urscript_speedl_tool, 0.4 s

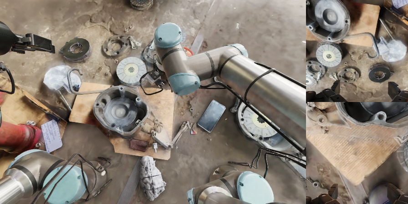R 47 618 339, 5 100 7, -63 -2 78, 87. L -349 347 311, 1 88 48, -100 1 1, 88. Camera 744, -3 93 37, 100 3 0

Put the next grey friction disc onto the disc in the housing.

speedl(in_tool([0.044, 0.245, -0.001, -0.02, 0.05, -0.02]), a=5) # right
rq_move(1) # right
speedl(in_tool([0.000, 0.000, 0.000, 0.00, 0.00, 0.00]), a=5) # left
rq_move(0) # left
